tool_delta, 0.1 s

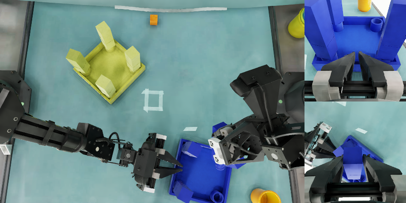R 161 465 28, -29 95 13, 90 23 36, 30. L 78 627 -54, 92 34 -22, -23 0 -97, 5. Camera 668, 1 98 21, 100 -1 0

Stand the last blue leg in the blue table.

R469478496503510486487 L485499498500496501499
